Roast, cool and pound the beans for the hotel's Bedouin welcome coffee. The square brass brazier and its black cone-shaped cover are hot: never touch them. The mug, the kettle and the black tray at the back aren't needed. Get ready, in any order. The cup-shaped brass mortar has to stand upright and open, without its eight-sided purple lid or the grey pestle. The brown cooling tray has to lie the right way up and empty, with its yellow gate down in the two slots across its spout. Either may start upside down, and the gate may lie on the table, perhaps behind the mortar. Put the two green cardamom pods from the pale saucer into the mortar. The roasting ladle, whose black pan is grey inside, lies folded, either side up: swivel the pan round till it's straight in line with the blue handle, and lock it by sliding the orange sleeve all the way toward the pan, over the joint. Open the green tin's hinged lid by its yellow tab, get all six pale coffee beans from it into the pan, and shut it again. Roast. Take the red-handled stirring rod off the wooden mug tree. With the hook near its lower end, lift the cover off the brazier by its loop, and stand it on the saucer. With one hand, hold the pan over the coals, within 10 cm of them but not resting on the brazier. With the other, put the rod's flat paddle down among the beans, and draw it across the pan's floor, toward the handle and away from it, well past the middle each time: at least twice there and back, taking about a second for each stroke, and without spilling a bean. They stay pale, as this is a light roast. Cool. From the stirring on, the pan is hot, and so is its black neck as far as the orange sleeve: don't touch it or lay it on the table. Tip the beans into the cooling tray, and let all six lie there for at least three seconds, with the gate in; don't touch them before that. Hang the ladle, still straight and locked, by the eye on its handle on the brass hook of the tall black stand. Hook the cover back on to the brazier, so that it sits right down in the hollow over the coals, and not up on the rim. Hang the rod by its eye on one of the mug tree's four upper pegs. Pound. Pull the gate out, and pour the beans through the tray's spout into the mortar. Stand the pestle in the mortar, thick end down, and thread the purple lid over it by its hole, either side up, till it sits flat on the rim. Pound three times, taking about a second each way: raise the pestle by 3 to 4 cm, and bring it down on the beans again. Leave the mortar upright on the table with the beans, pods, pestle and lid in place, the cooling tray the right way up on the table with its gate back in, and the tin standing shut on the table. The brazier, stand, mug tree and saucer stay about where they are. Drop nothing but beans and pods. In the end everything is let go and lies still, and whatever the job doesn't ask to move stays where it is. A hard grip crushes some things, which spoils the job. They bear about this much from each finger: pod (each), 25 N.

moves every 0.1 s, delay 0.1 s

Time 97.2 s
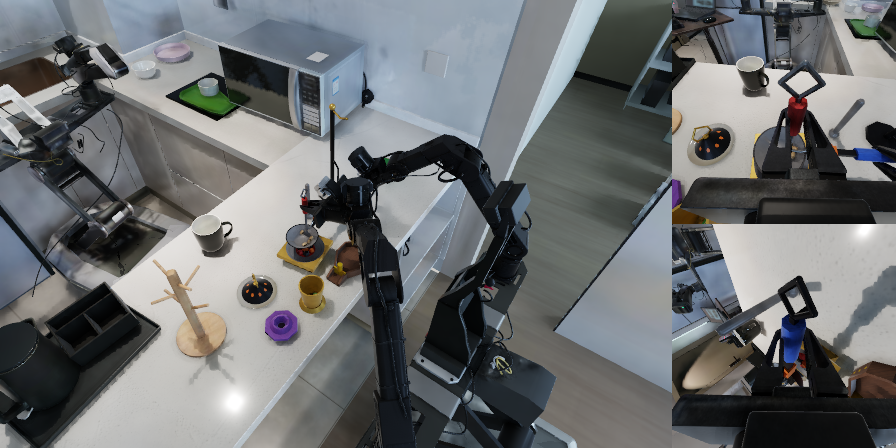C547 R497726487429569515560571463020 L478694452415523548549500587016

L499469478503504501490
R510494498503496500490 L500480467501506501490
R520487497506492499490 L501485462501508501490
R529480498509489499490 L502487459501508500490
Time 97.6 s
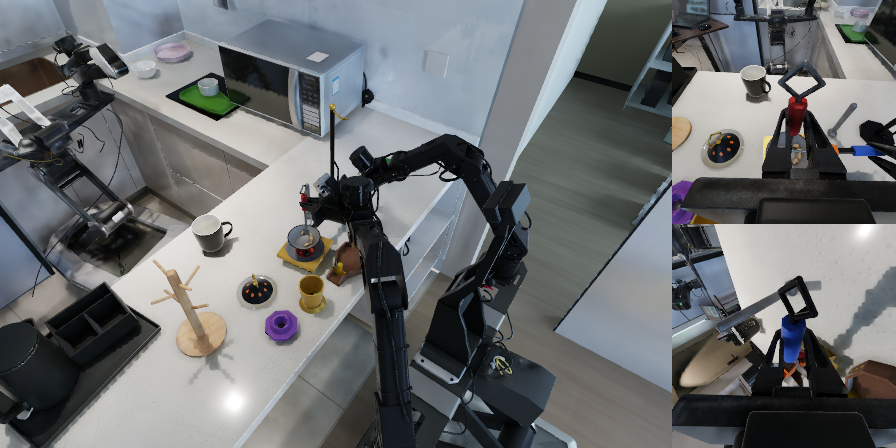C547 R501724486429569514563571469020 L479688443420522556557500582016

R531479499510488500490 L502487458502507500490
R530483502511487499490 L502486458502507501490
R528487505512486498490 L502488458502507501490
R520495514512486498490 L503488458502507500490
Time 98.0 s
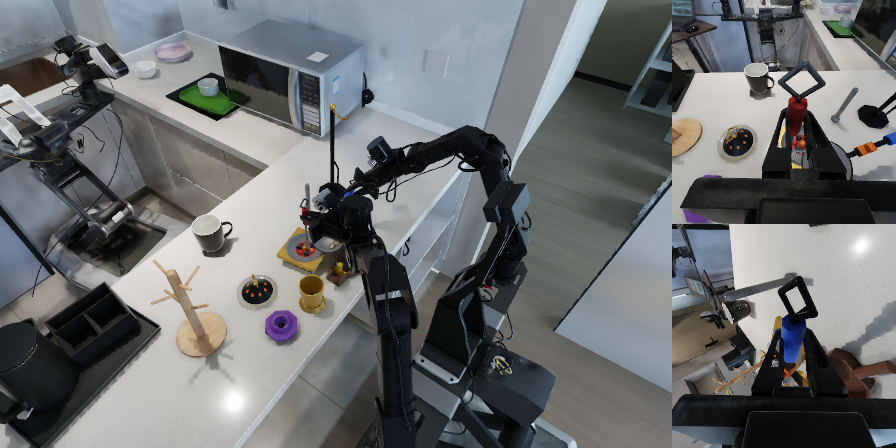C547 R511716486426567510567574494020 L480686429427522564566499575016

R511499520511486498490 L503489458501508500490
R504503523512488498490 L502489459502508501490
R499501522514489499490 L500490458502507501490
R498495510515491500490 L500494458502507501490
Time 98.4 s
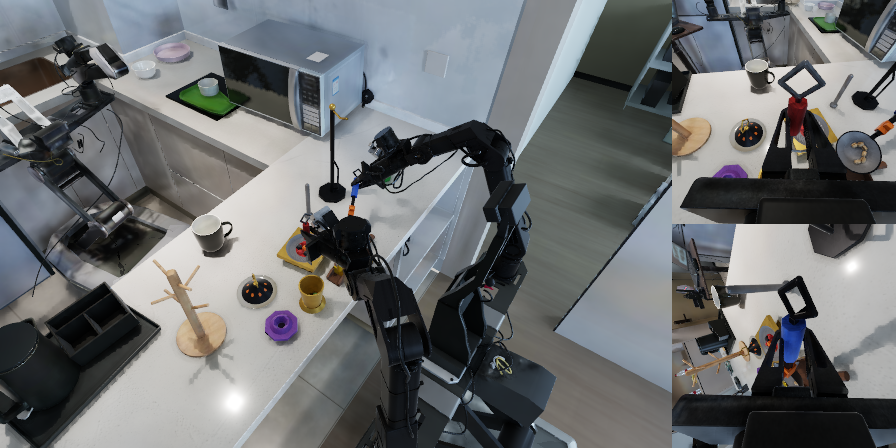C547 R514715494425566508566572521020 L482685415435523573575499567016

R500488500516494501490 L499496459502508501490
R501481489517497502490 L497502460502508501490
R502478481517498503490 L494505461501507501490
R503480476516498503490 L490516467500506501490
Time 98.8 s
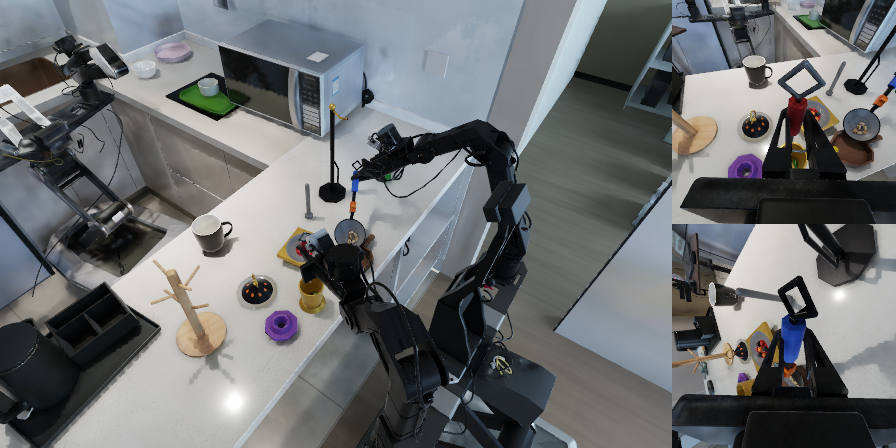C547 R514708493423561520563567540020 L482687401446523581583498556015

R504482477515499502490 L487522474501505501490
R504486478514499501490 L484530482500504500490
R503488480512498502490 L482536489498503499490
R503490480511498502490 L482538492498502499490
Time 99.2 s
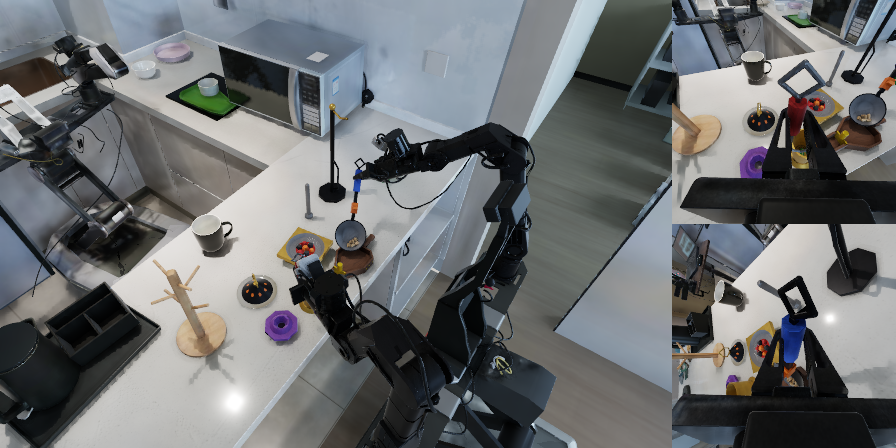C547 R515701486421553530560560553020 L477695394452520586587498549015

R503491481512499501490 L483538493498502499490
R503491479512499501490 L489526495
R503491479511499502490 L494514498
R503491478511499502490 L499502500
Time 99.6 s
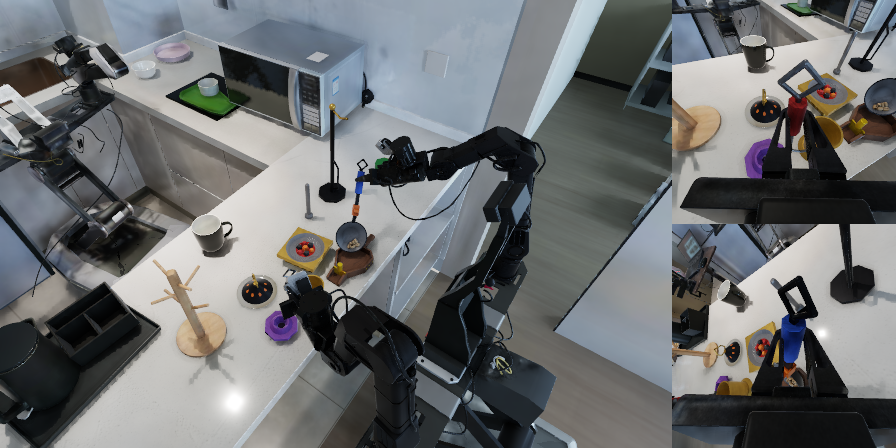C547 R516696479420545538559552562020 L473705393454523586588498548015

R503492478512499501490 L499499499
R504494477512499501490
R504494477512499502490
R502497485507499501490
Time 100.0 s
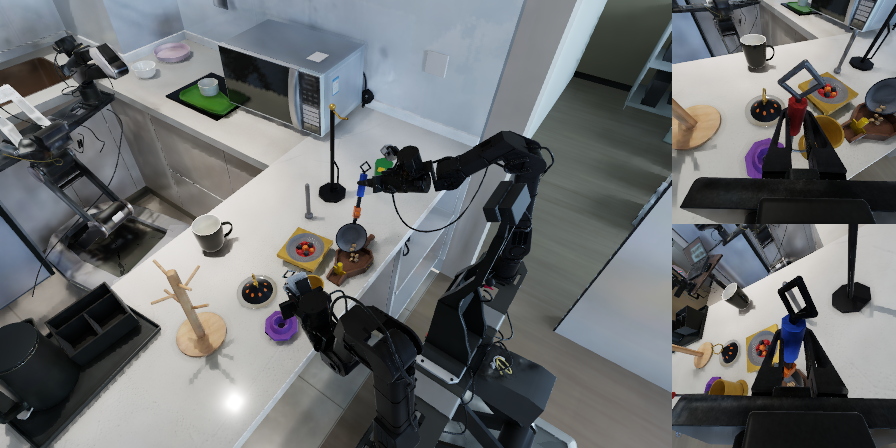C547 R517692472418536545558543570020 L473705393454522586588498547015

R502499487506499500490
R503498488507500500490
R502498485507499501490
R501499489505499500490
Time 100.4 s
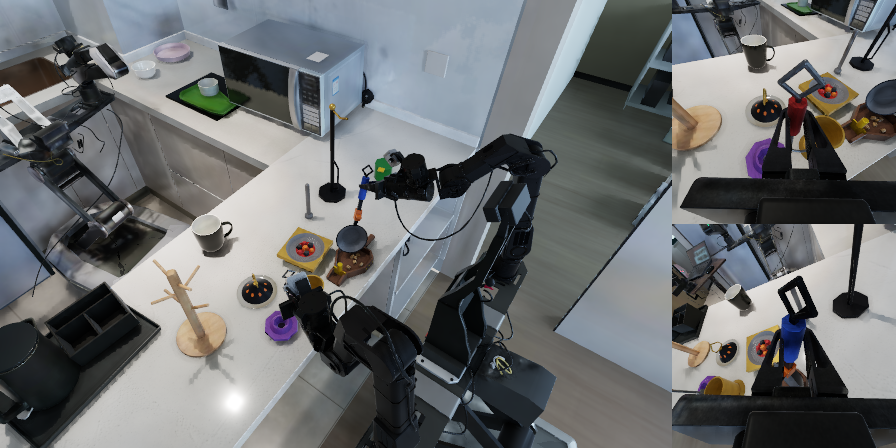C547 R518691467418531548557538573020 L473705393454522586588498547015

R502500492504500500490
R502500493504500500490
R502499492504500500490
R502499492505500500490
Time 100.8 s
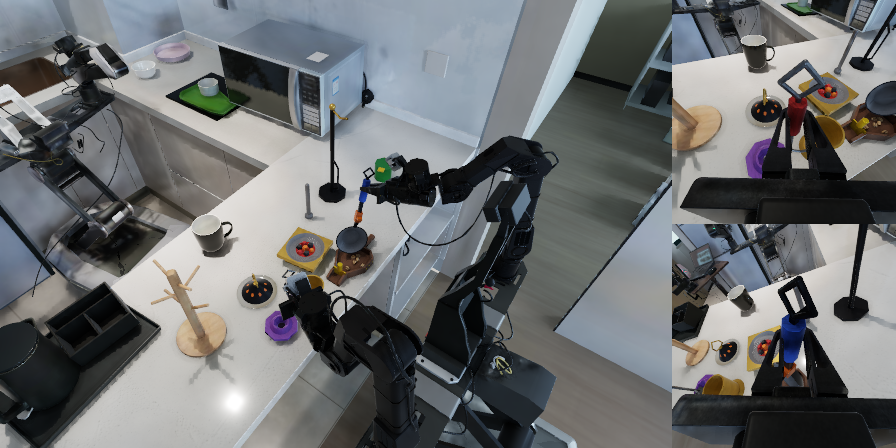C547 R518690464418528549557535575020 L473705393454522586588498547015

R502499491505500500490
R501500493503499500490
R501502496
R501502499
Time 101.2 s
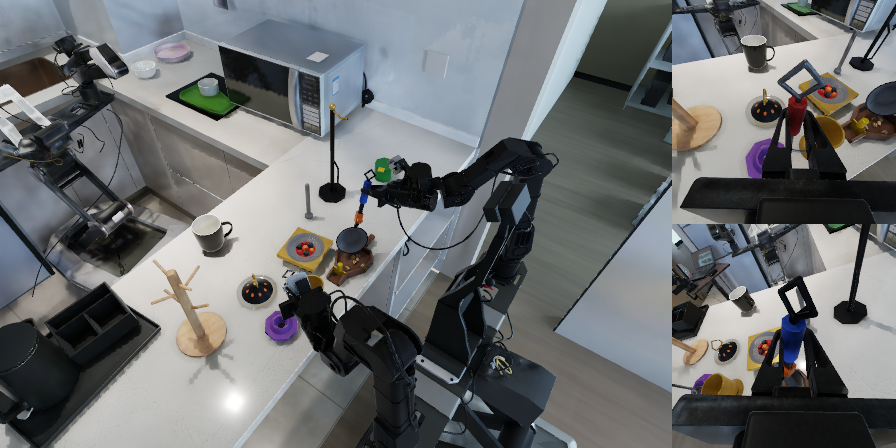C547 R519689462417526550556532576020 L473705393454522586588498547015

hold
hold
hold
hold
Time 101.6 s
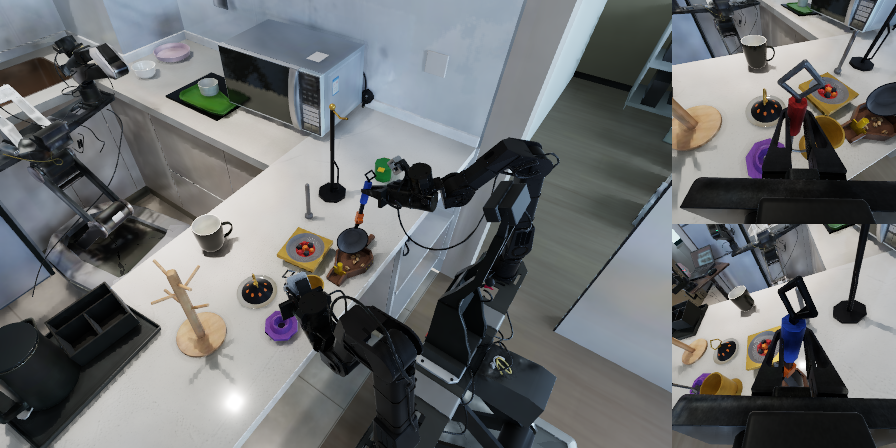C547 R519690462417526550556532577020 L473705393454522586588498547015

hold
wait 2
R499488504501499499490 L487495503
R498476507 L474489506
R496473520502494500490 L465485507
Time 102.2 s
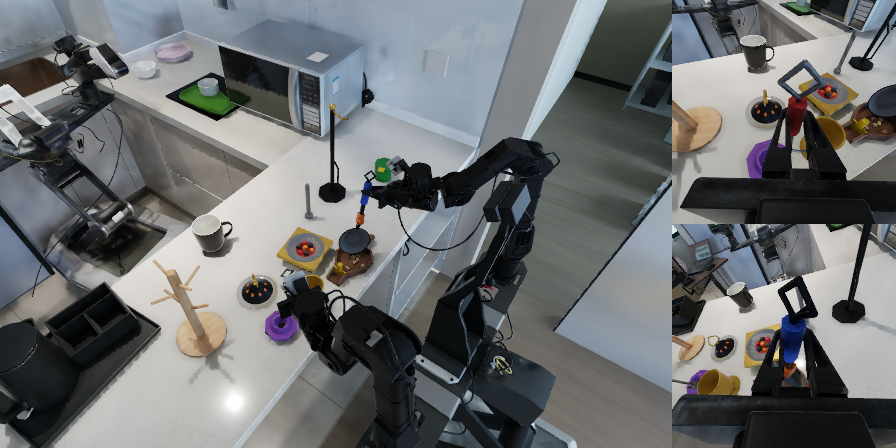C547 R519688462417528549556529578020 L469703393455522586588498547015

R494478530503490499490 L464486507
R496489540503491496490 L464489508
R495493540504490496490 L464491508499499501490
R494491541504490497490 L464497510
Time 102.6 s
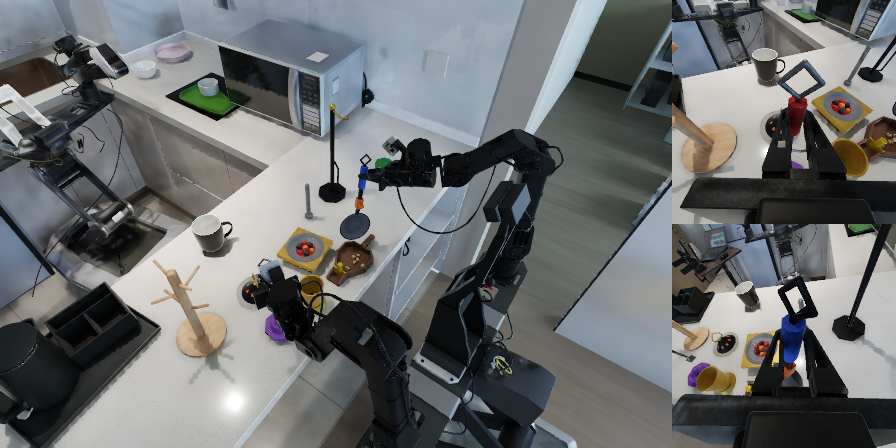C547 R516682473410529534541523588020 L456697396454521586588499547015

R494492541503490496490 L464501511
R495492541504490496490 L465509513
R495492541504490497490 L465514514
R494492541504490497490 L467520515
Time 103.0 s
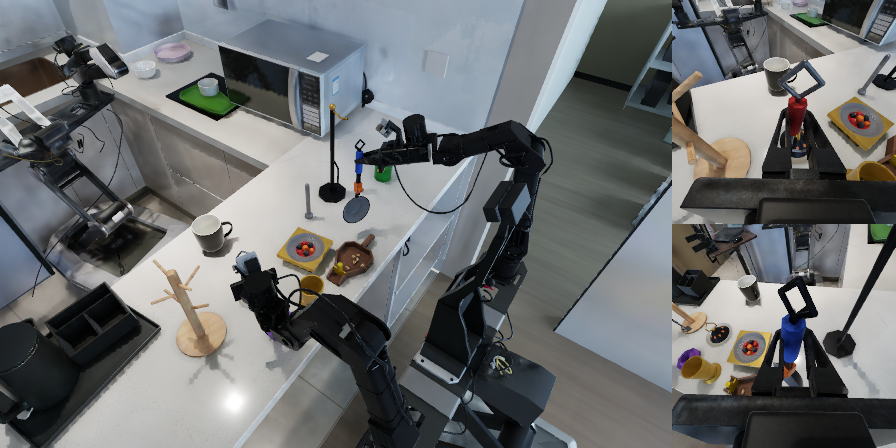C547 R513679486407532519525516595020 L443697401454520586588500547015

R494492541504490496490 L469523516
R494492540503490496490 L472526516
R495491538503491497490 L474527517
R497494526502496499490 L492524516
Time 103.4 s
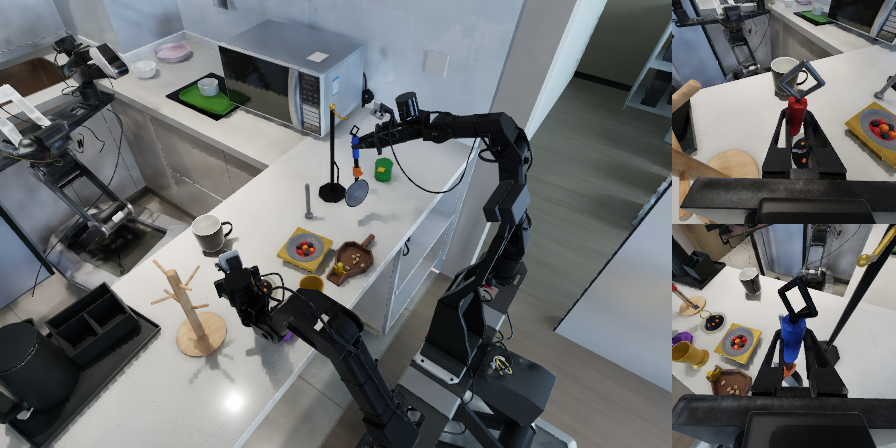C547 R511676499407537505509510599020 L432704407453521586588500548015

R499498513 L510519516
L519508514
L523499515501502500490
L518492510
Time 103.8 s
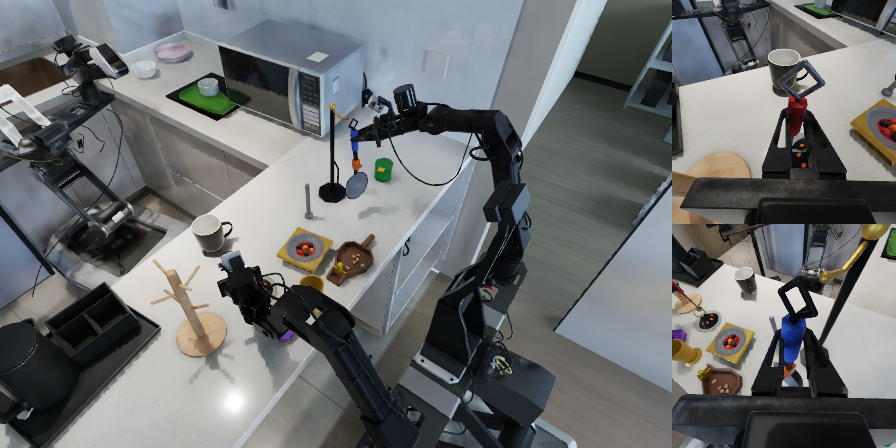C547 R511676502407537506510510599020 L436709411453522586588500548015

L515487507
L509483504
L505481503
L502478501
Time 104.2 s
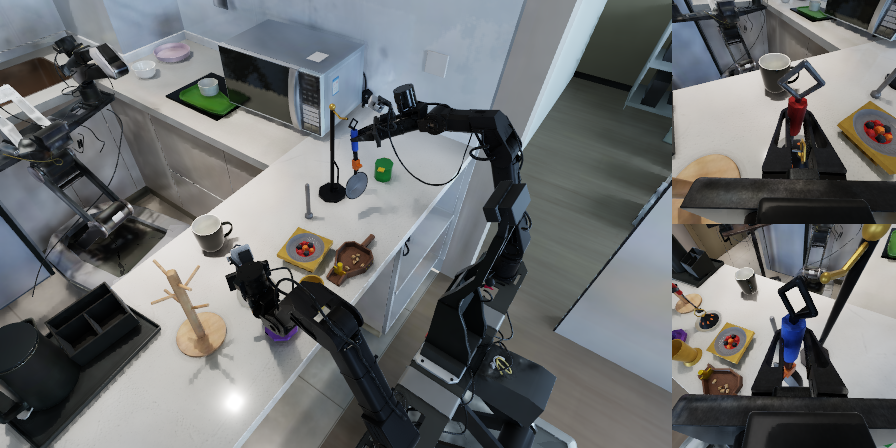C547 R511676502407536505510510599020 L439705413454522586588500547015

L502475502
L504473503
L505472505
L512468512
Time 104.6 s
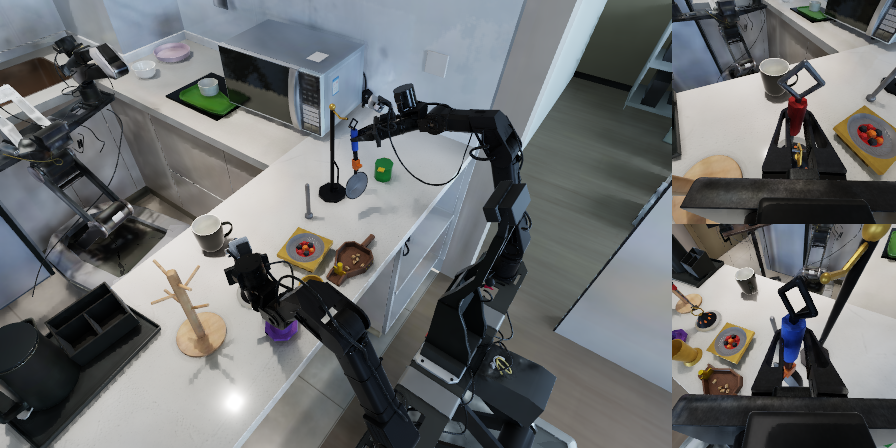C547 R511676502407536505510510599020 L440699413454523586588499548015

L518467519
L525470525
L527474526
L527482527
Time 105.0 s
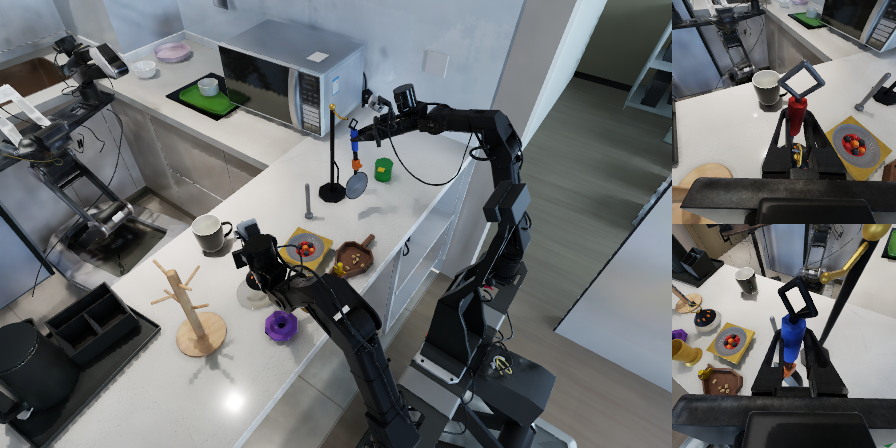C547 R511676502407537505510510599020 L447691421453523585588500548015

L527487528
L528490529
L528493529
L529496529
